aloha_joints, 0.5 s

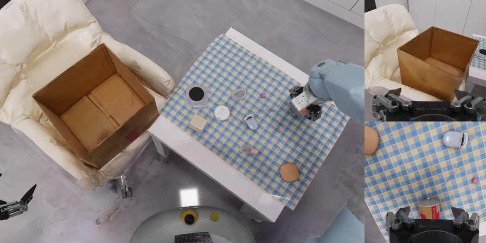R joints -104 -66 22 95 37 13 -27, 466 -425 98, 8 -14 -99, 88 47 0, 84. L joints 132 -51 -111 -122 -55 33 50, 294 454 257, 75 -32 -59, -38 -93 2, 104. Camera 171 18 1075, 28 -3 -96, -10 -99 0
[2.309, -0.887, -1.941, -2.121, -0.962, 0.571, 0.864, 1.00, -1.816, -1.149, 0.390, 1.657, 0.637, 0.218, -0.472, 0.81]

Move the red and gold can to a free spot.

[2.309, -0.887, -1.941, -2.121, -0.962, 0.571, 0.864, 1.00, -1.849, -1.130, 0.375, 1.599, 0.553, 0.284, -0.439, 0.81]
